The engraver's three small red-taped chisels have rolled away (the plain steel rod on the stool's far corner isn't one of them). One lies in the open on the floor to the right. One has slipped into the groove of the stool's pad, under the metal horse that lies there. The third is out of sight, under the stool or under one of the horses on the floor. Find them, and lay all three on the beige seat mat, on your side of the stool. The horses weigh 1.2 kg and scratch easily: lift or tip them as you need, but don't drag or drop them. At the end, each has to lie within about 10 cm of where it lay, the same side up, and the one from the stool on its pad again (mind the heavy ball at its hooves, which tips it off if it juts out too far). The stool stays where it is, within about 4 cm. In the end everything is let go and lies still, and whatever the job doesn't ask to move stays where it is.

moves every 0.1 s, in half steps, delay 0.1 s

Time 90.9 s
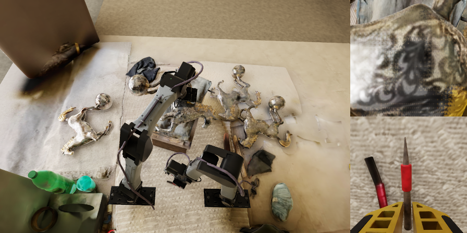C561 R510771306483598509552501585008 L511693387515589544598491485086

R510518499499500492493 L486552479497498506490
R508512499499500494523 L486534479
R506512499498500496523 L484522476
R506512499496498496516 L484512476
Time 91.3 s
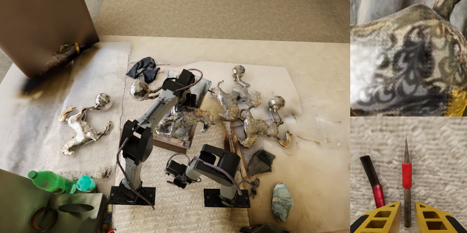C561 R511772305484598509552501585022 L511704387514590541599492486086

R506512497 L486510479
R506512497 L484508476
R506512497 L484508476
R506512497 L484506476
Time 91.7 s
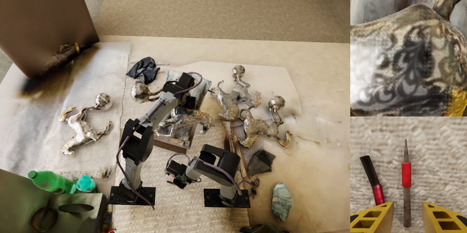C561 R511772305484598509552501585030 L511709387513590541599492485086

R506512497 L484512476
R506512497 L486514479
R506510499 L486514479
R502506500 L488516479
